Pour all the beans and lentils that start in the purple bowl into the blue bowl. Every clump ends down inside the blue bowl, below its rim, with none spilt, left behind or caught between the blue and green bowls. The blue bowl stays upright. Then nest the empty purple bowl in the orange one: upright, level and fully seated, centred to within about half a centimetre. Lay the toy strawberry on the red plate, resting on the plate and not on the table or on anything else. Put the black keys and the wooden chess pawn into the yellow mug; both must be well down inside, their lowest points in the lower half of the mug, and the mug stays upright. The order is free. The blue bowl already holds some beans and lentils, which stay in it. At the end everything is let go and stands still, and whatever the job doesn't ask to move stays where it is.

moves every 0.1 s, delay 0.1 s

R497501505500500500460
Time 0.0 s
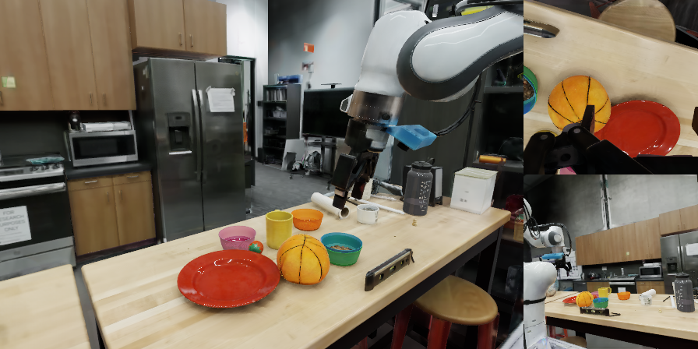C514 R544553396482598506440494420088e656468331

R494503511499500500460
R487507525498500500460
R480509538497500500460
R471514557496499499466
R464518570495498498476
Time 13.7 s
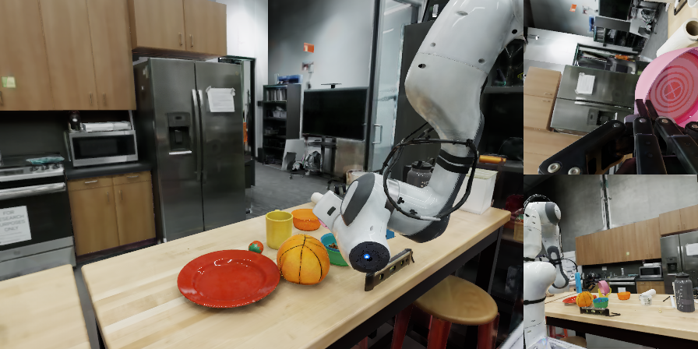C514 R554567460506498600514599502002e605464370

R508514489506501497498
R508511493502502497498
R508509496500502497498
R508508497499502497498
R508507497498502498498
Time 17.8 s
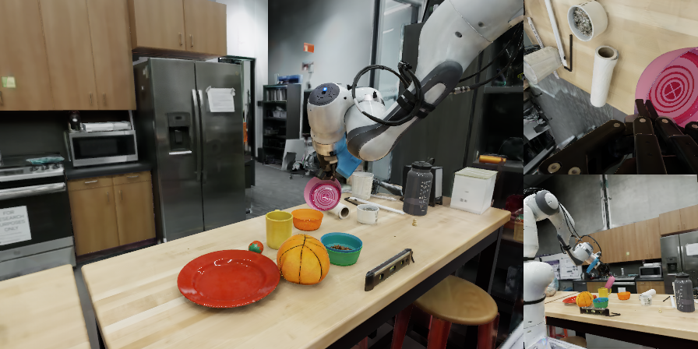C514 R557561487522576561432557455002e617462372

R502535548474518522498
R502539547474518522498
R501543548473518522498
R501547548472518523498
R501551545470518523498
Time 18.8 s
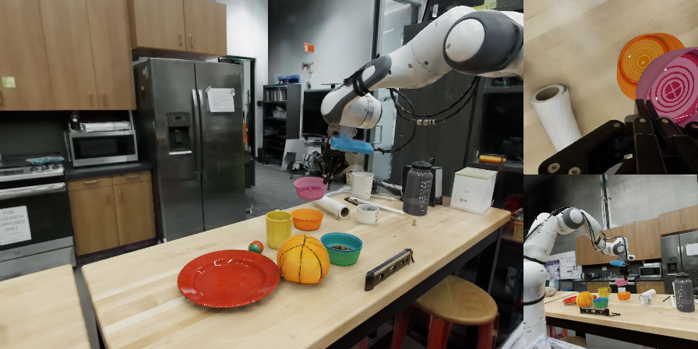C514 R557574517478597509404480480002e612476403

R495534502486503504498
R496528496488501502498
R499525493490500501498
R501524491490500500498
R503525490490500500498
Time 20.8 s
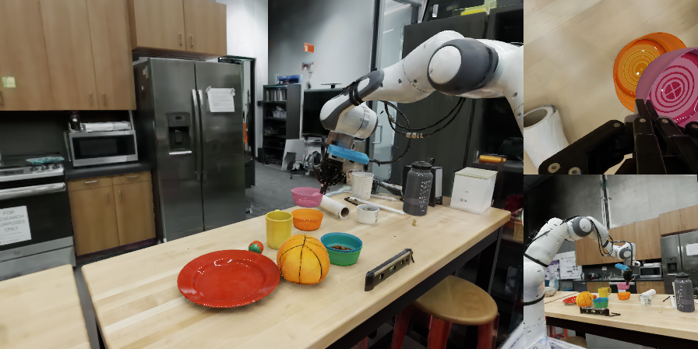C514 R556583519473596496405472487002e612485414

R501501497
R501501498
hold
hold
R501500502
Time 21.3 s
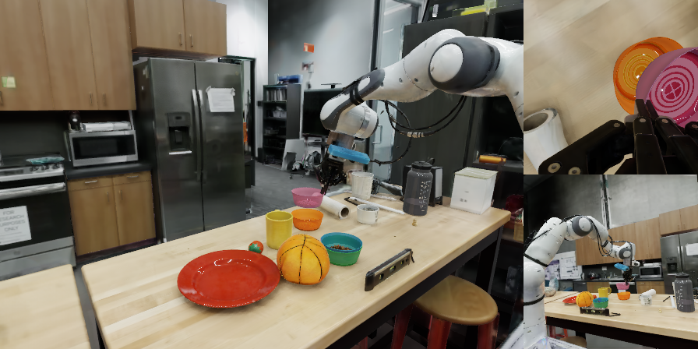C514 R556583518473596496405473487002e612484413

R501500503
R501500503
R500504502
R500508502
R499517502
R499525502
R499533503
R498539504
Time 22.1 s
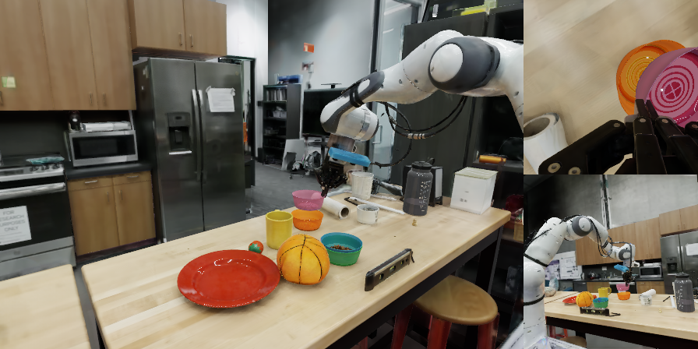C514 R557587517474596496404473487002e612485413

R497539505
R497536506
R497527506
R497520507
R497513507502497501498
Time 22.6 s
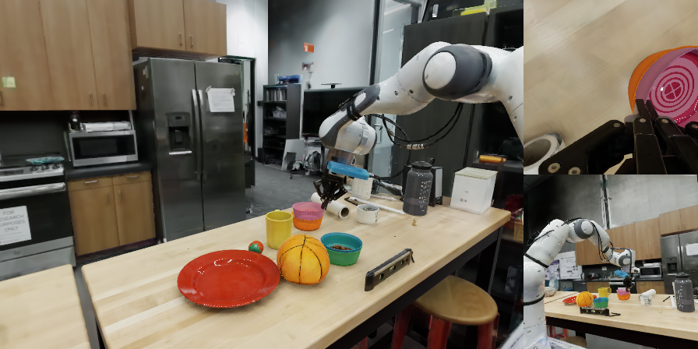C514 R557598517475597496404474489002e611488416

R496510506502497501498
R496508506501497501498
R497508506501497501498
R498508506501497501498
R498508506501497501498
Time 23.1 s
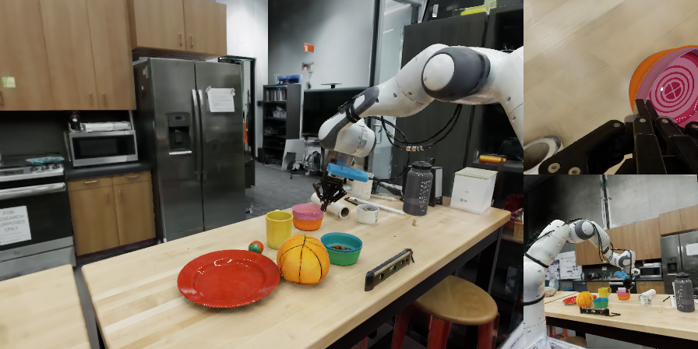C514 R557599517475597496404474489002e610489416

R498507506501497501498
R497507506501497501498
R497506507501498501520
R497505507501499501520
R497502506501499501519
R498501504500500501508
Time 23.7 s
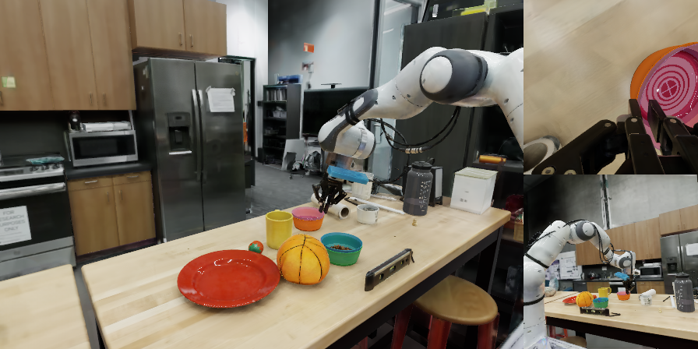C514 R556601518474597496404474487018e610490417

R499499502
hold
hold
R501500498
R501500497
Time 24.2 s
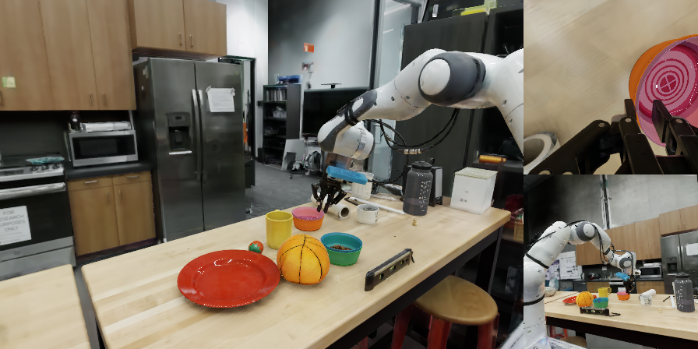C514 R556601519473596497405473486022e610491418

R501500497
R501500497
R501500497
R501500497
R501500497
R501500497
R501500498
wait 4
R500495499
R500490499
R507483499500501499500
R513475499500502499500
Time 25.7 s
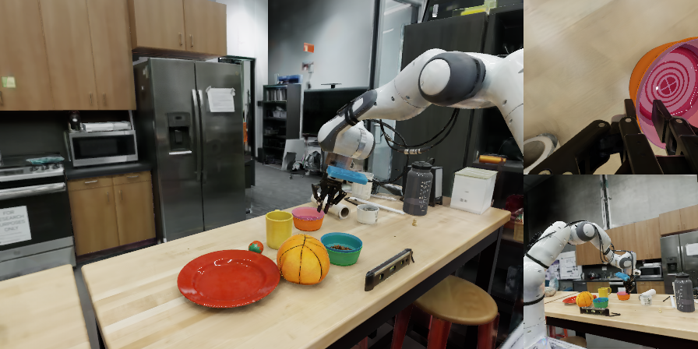C514 R556601519474596496405473486022e610490418

R529470500500505497512
R543469499500508496512
R562475497499511494510
R575482494499514493500
R584489493499515492500
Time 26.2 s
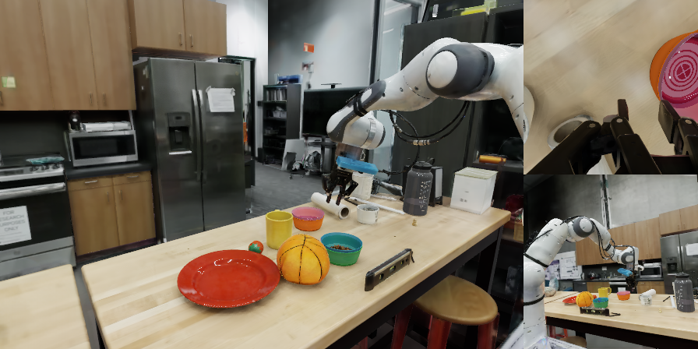C514 R569593521476597498403476493034e613486415

R588494491498516491500
R588496491498516490500
R587497492499516489500
R586499492499516489500
R585501493499515490500
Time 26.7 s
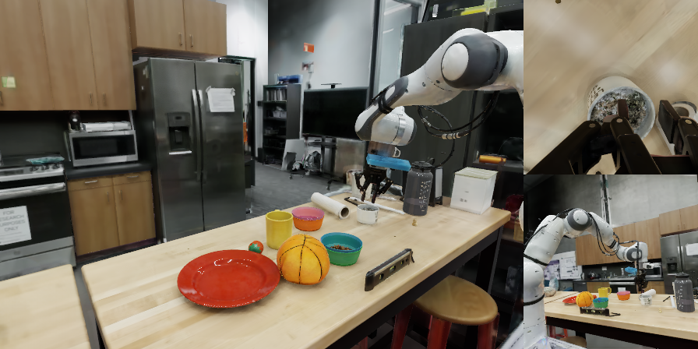C514 R602592522485599499402485512034e620481412

R583505495499515490500
R582509496499515490500
R572511498500513490500
R563513500500512491500
R545512503501509492500
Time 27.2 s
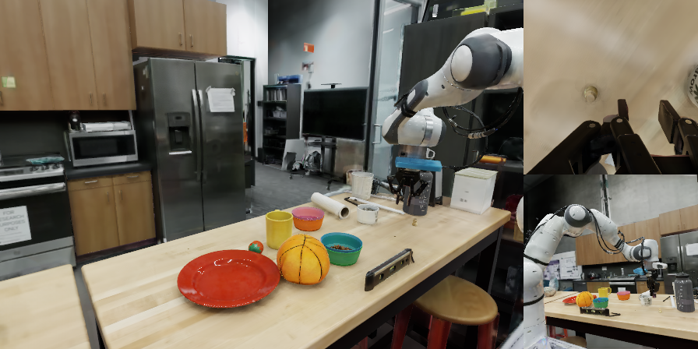C514 R632594520493600499405494530034e625481412

R533511506502506493500
R518508508502504494500
R510505508502502495500
R505503508502501496500
R504501509502501496500
